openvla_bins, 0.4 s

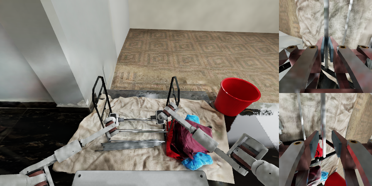R 131 185 996, 2 21 98, -6 -98 21, 28. L -157 202 1000, 2 19 98, 4 98 -19, 8. Base. Camera 1029, 0 -71 -71

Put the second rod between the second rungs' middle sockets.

128 129 134 128 128 128 91 128 128 128 128 128 128 0 128 128 128
